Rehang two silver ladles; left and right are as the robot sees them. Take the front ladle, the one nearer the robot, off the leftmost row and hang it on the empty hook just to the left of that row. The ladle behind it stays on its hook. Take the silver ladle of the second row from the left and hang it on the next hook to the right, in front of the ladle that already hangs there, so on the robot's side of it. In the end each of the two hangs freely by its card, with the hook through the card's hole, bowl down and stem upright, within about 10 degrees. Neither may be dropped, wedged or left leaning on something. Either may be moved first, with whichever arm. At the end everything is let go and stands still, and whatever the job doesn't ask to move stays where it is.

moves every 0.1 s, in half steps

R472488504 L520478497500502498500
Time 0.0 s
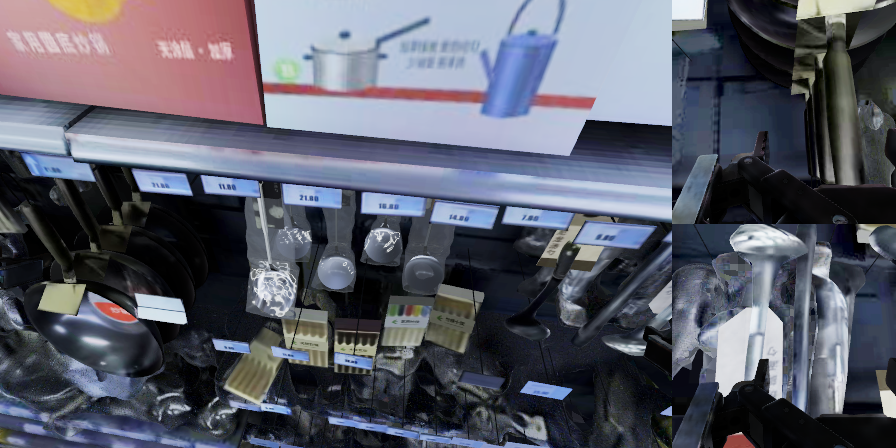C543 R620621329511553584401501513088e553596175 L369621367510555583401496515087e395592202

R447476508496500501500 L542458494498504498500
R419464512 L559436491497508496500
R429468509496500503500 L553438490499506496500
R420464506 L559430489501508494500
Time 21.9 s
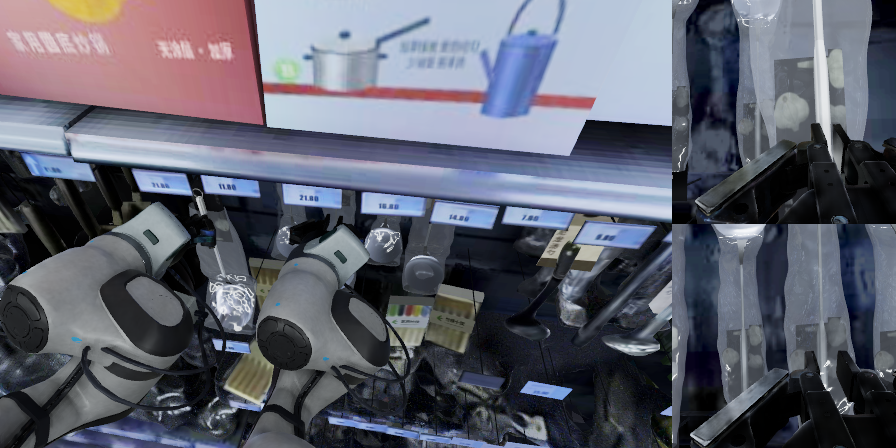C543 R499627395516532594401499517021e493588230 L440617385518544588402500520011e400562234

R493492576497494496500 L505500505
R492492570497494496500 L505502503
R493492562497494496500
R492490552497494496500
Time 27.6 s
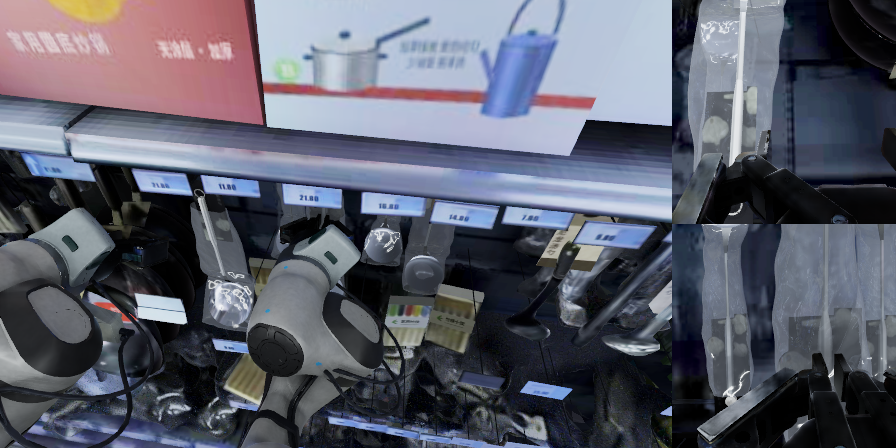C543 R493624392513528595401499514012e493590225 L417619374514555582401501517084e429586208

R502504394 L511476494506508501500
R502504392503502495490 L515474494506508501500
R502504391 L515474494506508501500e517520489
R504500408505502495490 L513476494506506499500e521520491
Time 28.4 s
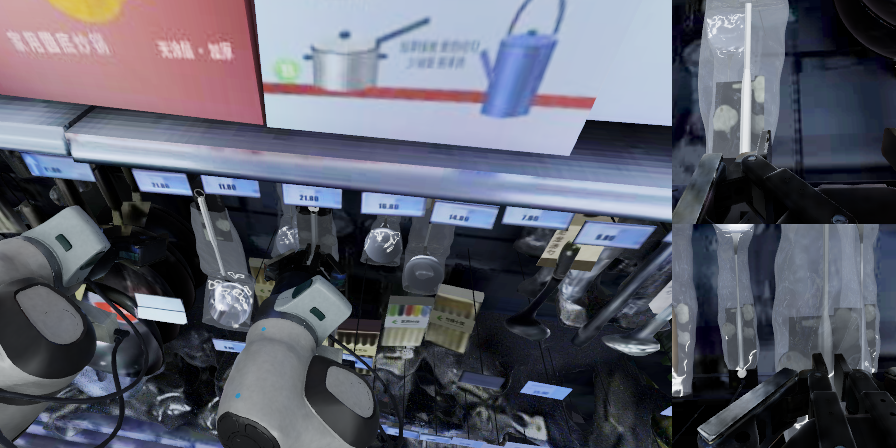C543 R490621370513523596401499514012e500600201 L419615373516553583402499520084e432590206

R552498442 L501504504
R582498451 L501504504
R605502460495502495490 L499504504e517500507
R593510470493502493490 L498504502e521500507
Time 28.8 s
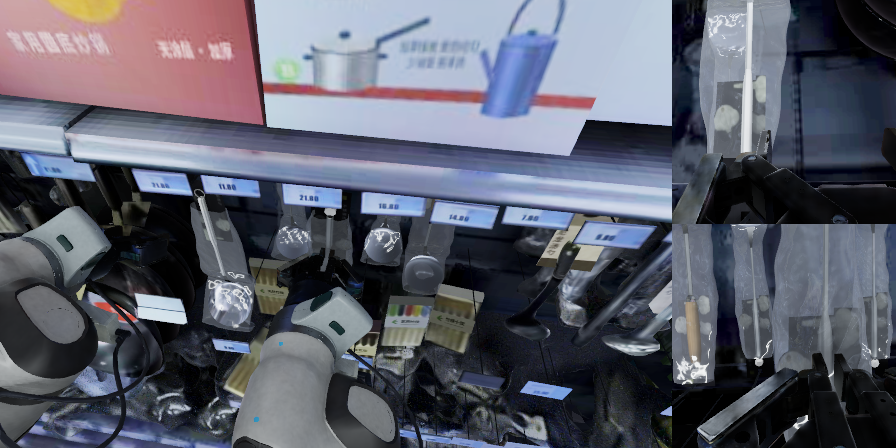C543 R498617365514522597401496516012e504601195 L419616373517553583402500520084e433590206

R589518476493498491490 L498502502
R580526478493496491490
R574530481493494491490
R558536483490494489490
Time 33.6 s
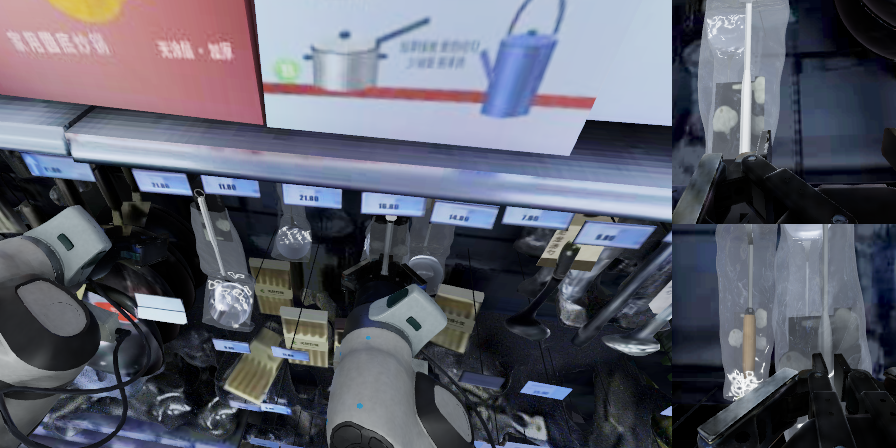C543 R521623367517527595401502517012e507588202 L419616373516553583402499520084e440592208

R493512531489494506490
R493512531489494506490
R494512529491496505490
R494510525493496505490
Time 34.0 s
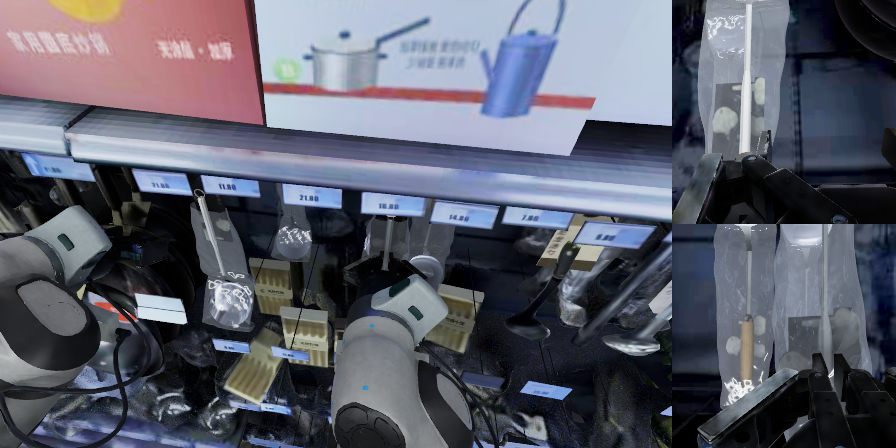C543 R521624370516531594401502516012e508584205 L419616373516554583402500520084e440592208

R493508519495496505490
R492506515496496503490
R492504513496496503490
R492504513
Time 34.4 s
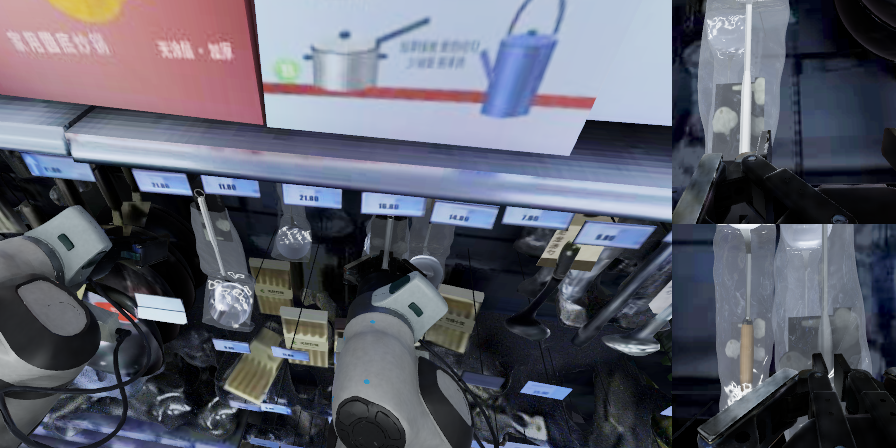C543 R521624370516532594401502516012e508583207 L419616373516554583402500520084e440592208

R492502513
R492502511
R495502507
R496502503
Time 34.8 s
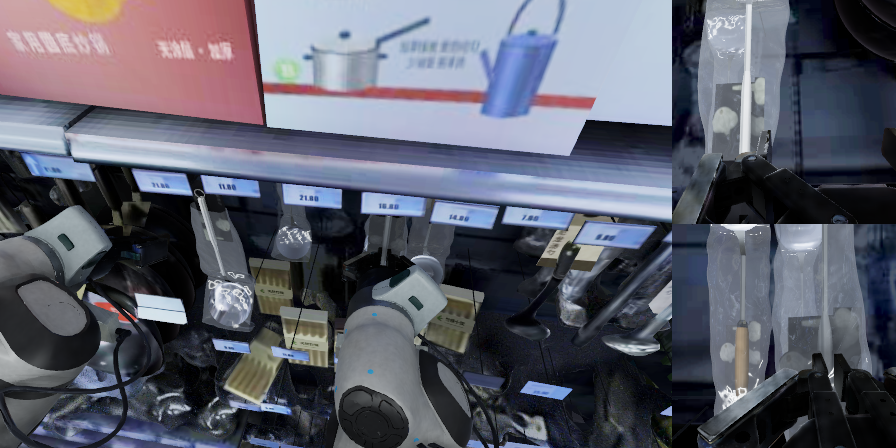C543 R521625372514533593401500515012e509580209 L419616373516554583402500520084e440592208

hold
R499498496
R499498496
R499498496
R499498496
R499498496
R499498496
R499498496
R499498496
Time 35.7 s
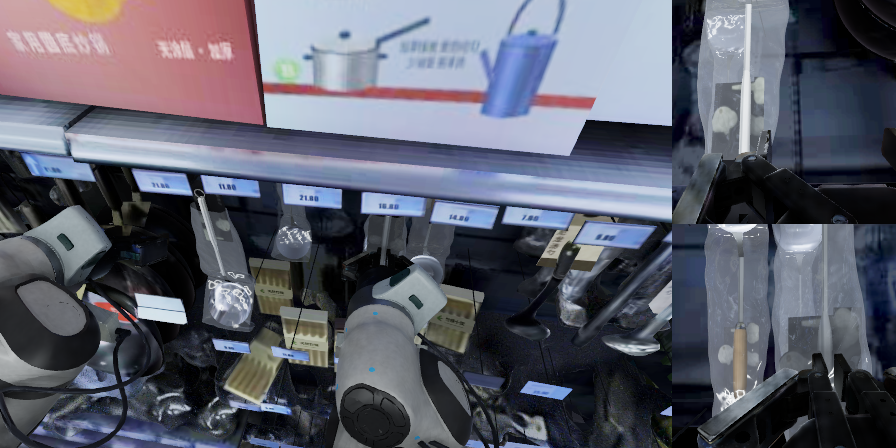C543 R520625372513534593401500514012e510580210 L419616373516553583402500520084e440592208

R499498496502500500528
R499498496502500500528
R499498496502500500528
R501502496500502500517
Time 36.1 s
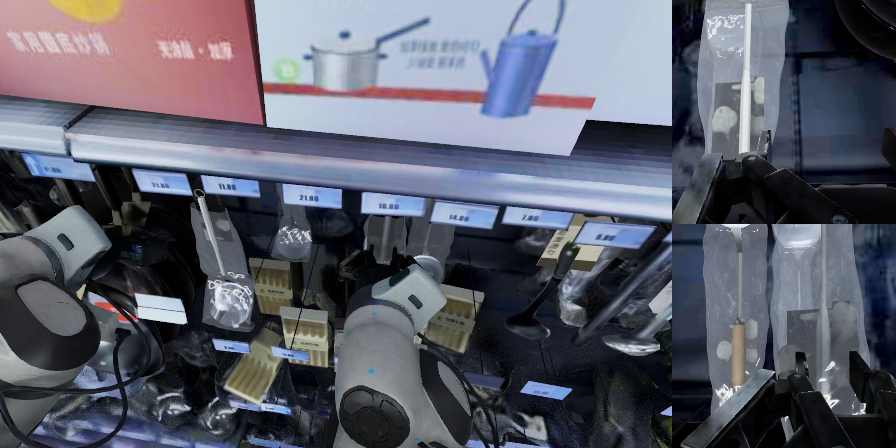C543 R520624372513532594401501514038e509580210 L419616373516553583402500520084e440592208

R503506495
R504508497
R504508497
R506508497
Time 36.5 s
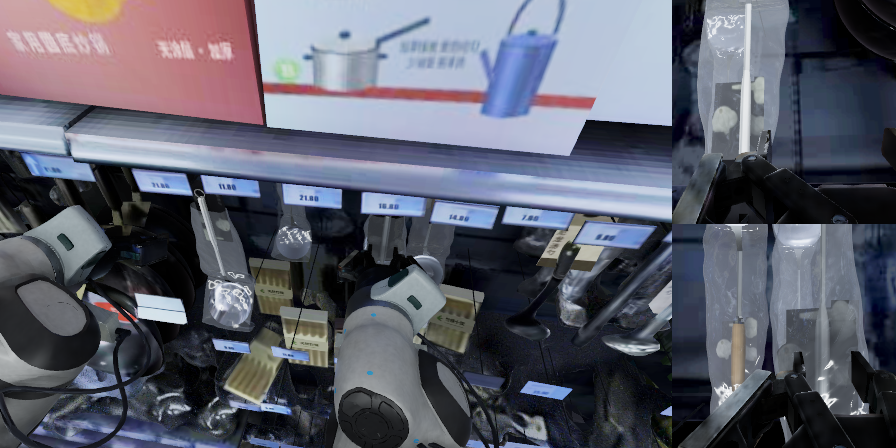C543 R520624372513532594401501514040e509581209 L419616373516553583402500520084e440592208

R504506497
R504506497
hold
hold
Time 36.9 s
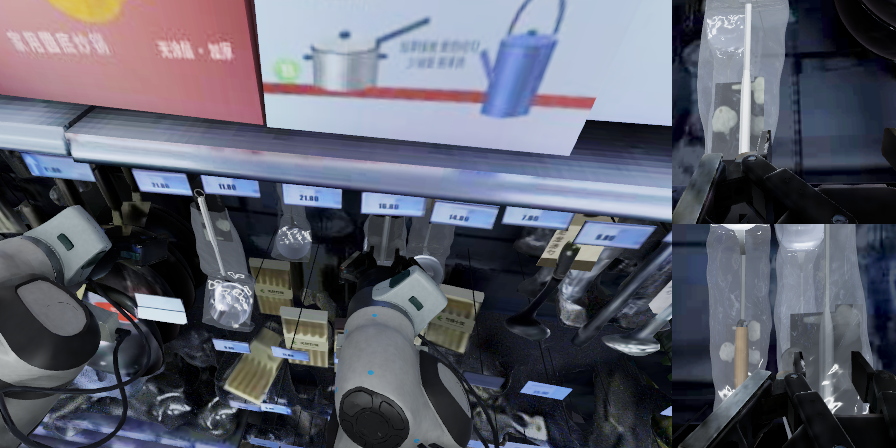C543 R521625372514533593401501515040e509581209 L419616373516553583402500520084e440592208

R496500486498500500509
R494500475496500501509
R491498457490500501527
R492494447488500504519
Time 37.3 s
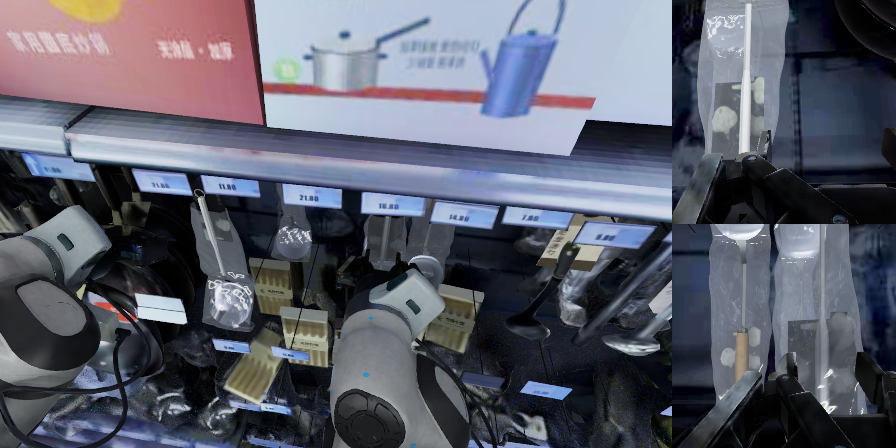C543 R520626369515536592401501515056e512581205 L419616373516553583402500520084e440592208

R492492445486498504518
R496494458490498501500
R499494466492498499521
R504494475493498497521
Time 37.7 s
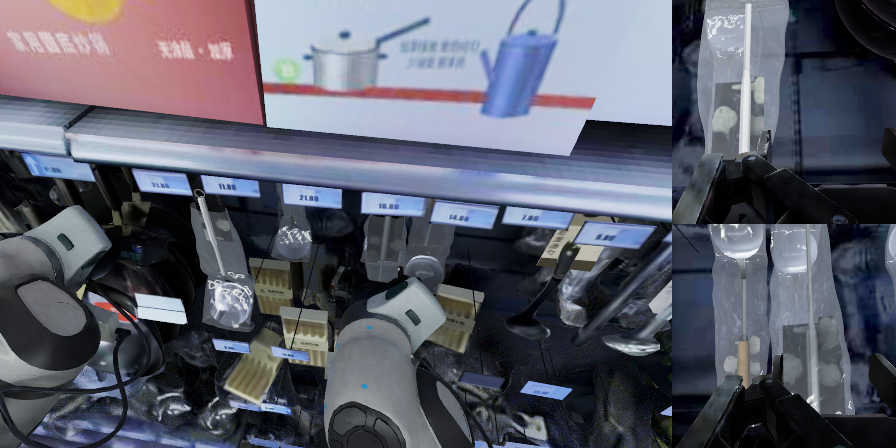C543 R518625362513541590401498516075e520582196 L419616373516553583402500520084e440592208

R505492479493498495520
R505492481493498495506
R503492481493496495500
R503492481495496495500
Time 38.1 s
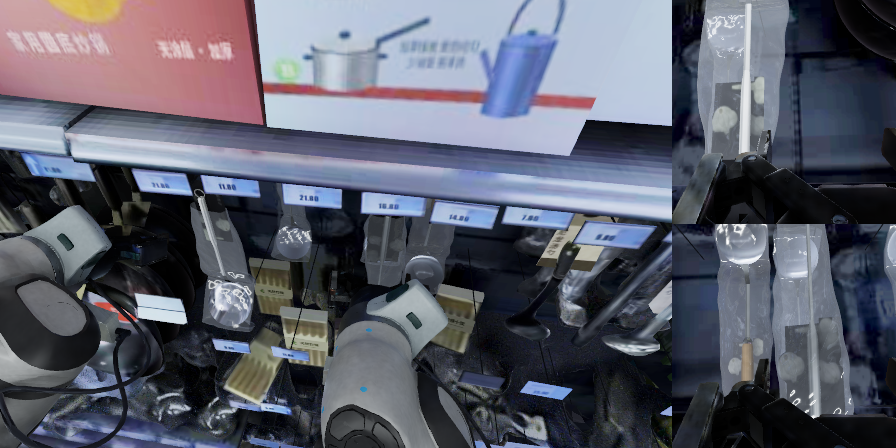C543 R517624359514544589401498516088e524584193 L419616373516553583402500520084e440592208

R503492479495496495500
R504494485495496495500
R505496491495496495500
R505496495497496494500
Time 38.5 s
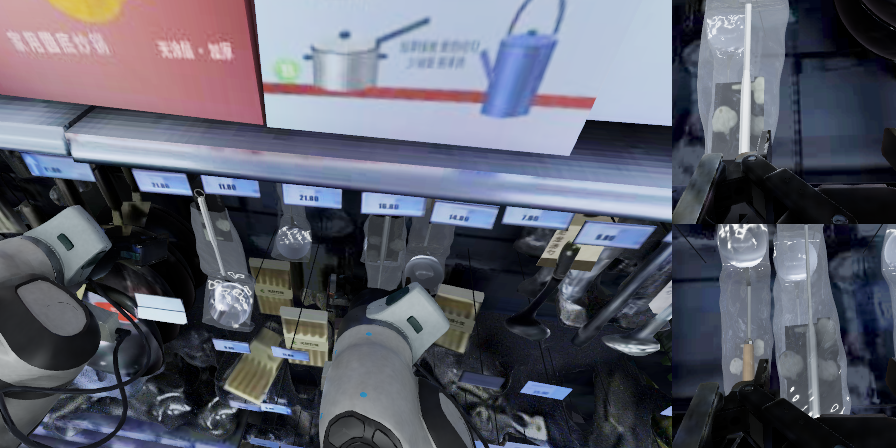C543 R517624357514545588401497517088e526585190 L419616373516553583402500520084e440592208

R506498499497496494500
R506498501497496494500
R504500501497496494500
R504500501497496494500
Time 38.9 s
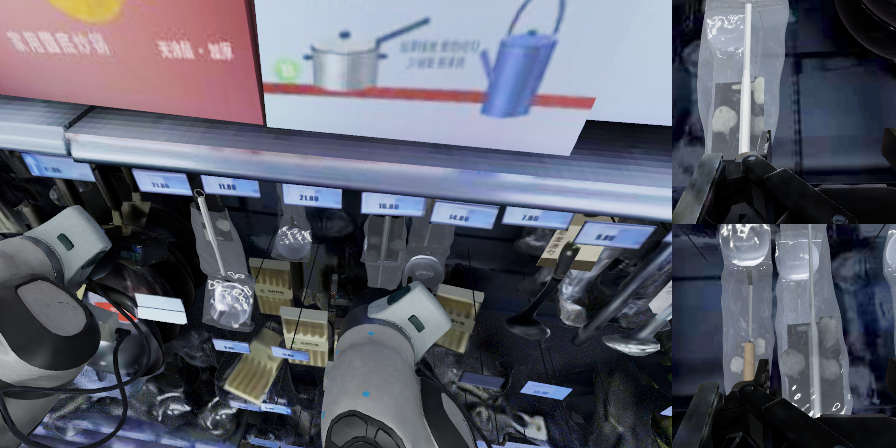C543 R518623357514545588401499516088e527585190 L419616373516553583402500520084e440592208

hold
hold
R496502501
R496502501
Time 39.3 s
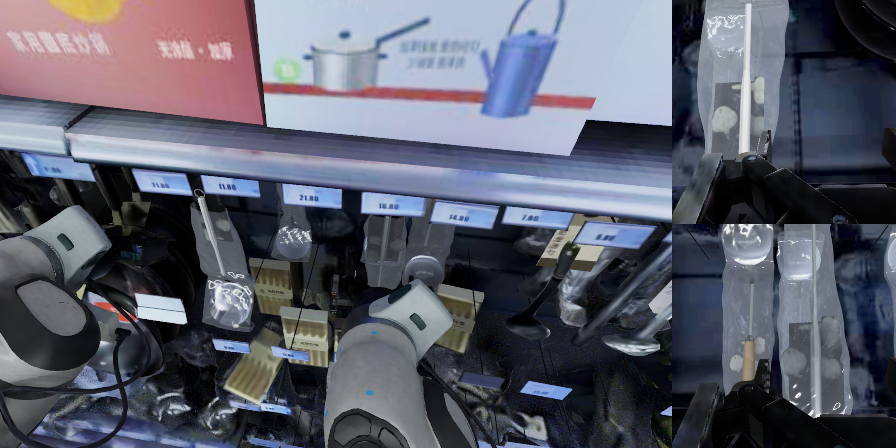C543 R518623357514545588401501515088e527585190 L419616373516553583402500520084e440592208

R496502501
hold
hold
hold
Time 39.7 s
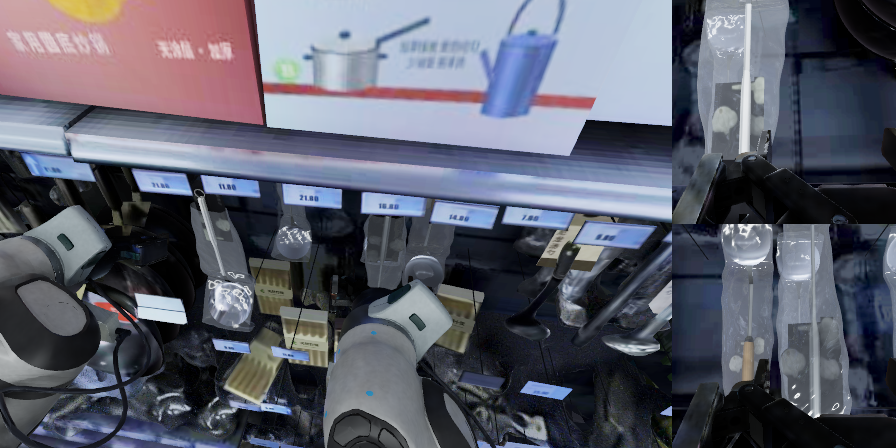C543 R518623357514545588401501515088e527585190 L419616373516553583402500520084e440592208

hold
hold
hold
hold
